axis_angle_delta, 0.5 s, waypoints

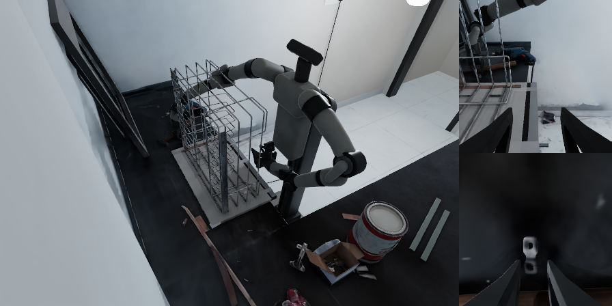R 434 -446 12, 0 0 -100, 92 39 0, 24. L 178 -2 166, -1 -100 1, -100 1 -1, 43. Camera 730 748 1033, -34 -63 -70, -88 47 0

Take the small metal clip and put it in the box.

right position: -0.1 0.0 -0.1; rotation: 0.08 0.99 -0.12 0.1; gripper: 1.4
left position: 0.0 0.0 0.0; gripper: 4.4
